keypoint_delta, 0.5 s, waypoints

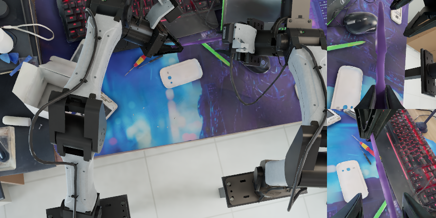R 137 942 371, -81 54 23, 8 -29 95, 39. L 31 957 367, 81 57 -11, 31 -59 -75, 11. Camera 1121, 0 98 22, 100 0 0

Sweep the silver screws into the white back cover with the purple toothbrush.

R483512527498481431485515445 L476509475480534526492507518
